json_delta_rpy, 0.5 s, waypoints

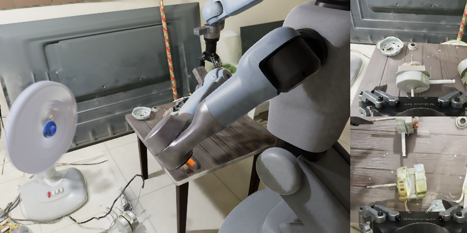R 580 -220 603, -5 5 -100, 99 -16 -6, 102. L 518 12 547, 71 -10 -70, -14 -99 0, 103. Camera -285 779 1196, 63 -57 -53, -67 -74 0

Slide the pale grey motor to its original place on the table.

{"right": {"position": {"x": 0.5, "y": -1.2, "z": 0.5}, "rotation": {"roll": -0.4, "pitch": -0.1, "yaw": 0.2}, "grip": 1.00}, "left": {"position": {"x": -4.0, "y": -0.4, "z": 2.8}, "rotation": {"roll": -0.1, "pitch": 0.1, "yaw": -0.1}}}
